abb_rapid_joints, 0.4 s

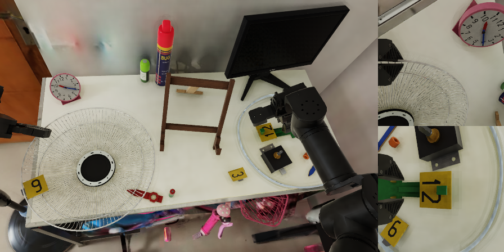R joints -56 -54 53 -61 44 0 86, 551 -555 81, 6 -42 -91, 99 12 1, 32. L joints -69 38 -64 -39 37 45 -64, 597 288 50, 17 -58 -80, -58 -71 39, 3. Camera 158 -11 893, 44 -20 -87, -15 -98 14
T_ROB_R: MoveAbsJ [-56.2,-53.6,53.3,-61.5,43.8,0.3,85.6], vmax, fine, tool0;
T_ROB_R: g_MoveTo 32.0;
T_ROB_L: MoveAbsJ [-68.7,37.7,-64.2,-39.4,37.4,44.7,-63.8], vmax, fine, tool0;
T_ROB_L: g_MoveTo 2.8;

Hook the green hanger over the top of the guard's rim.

T_ROB_R: MoveAbsJ [-56.9,-52.0,53.8,-56.9,43.8,-1.8,83.5], vmax, fine, tool0;
T_ROB_R: g_MoveTo 32.1;
T_ROB_L: MoveAbsJ [-69.2,38.9,-63.9,-41.9,37.7,46.6,-63.6], vmax, fine, tool0;
T_ROB_L: g_MoveTo 0.0;
